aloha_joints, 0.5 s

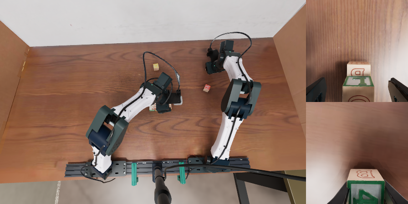R joints -11 139 111 -44 -7 -21, 531 -338 23, 33 6 -94, 18 -98 0, 29. L joints -39 116 82 -39 20 48, 307 -71 60, 0 -43 -90, -100 0 0, 65. Camera 44 15 864, 33 -1 -94, -4 -100 -1
[-0.675, 2.033, 1.434, -0.676, 0.349, 0.835, 0.69, -0.194, 2.424, 1.934, -0.770, -0.128, -0.359, 0.30]

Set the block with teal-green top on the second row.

[-0.672, 2.045, 1.601, -0.831, 0.348, 0.832, 0.70, -0.192, 2.420, 2.066, -0.906, -0.130, -0.364, 0.21]
